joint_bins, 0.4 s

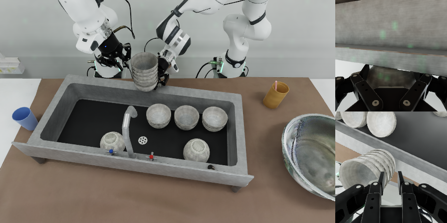R joints 46 -23 -26 -122 9 101 9, 401 -204 306, -11 30 -95, 20 -93 -31, 26. L joints -29 13 -46 -140 135 112 27, 348 -127 135, 87 -48 -10, 48 88 -1, 86. Camera 1046 -44 895, -58 2 -81, 1 100 2

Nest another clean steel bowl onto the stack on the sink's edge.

127 153 125 129 140 148 121 76 128 128 128 128 128 128 128 238
